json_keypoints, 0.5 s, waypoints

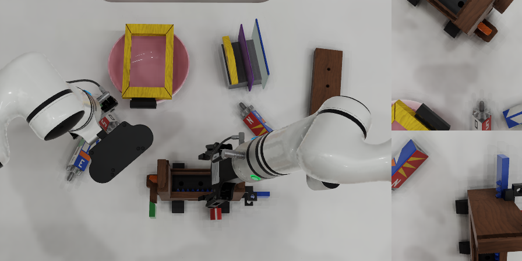R 318 -12 115, 1 42 -91, -100 0 -1, 62. L 419 171 117, 26 2 -97, -62 77 -15, 45. Camera 165 5 950, 27 0 -96, 0 -100 0
{"right": {"points": [316.8, -62.3, 223.7, 358.6, -12.3, 115.1, 277.0, -12.0, 114.4]}, "left": {"points": [388.8, 168.7, 232.7, 399.1, 196.4, 111.9, 439.8, 146.4, 121.5]}}

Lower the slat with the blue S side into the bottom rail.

{"right": {"points": [316.6, -62.1, 223.7, 358.6, -12.1, 115.0, 276.7, -11.8, 114.4]}, "left": {"points": [395.5, 155.3, 135.7, 405.0, 183.2, 14.7, 446.1, 132.2, 24.3]}}
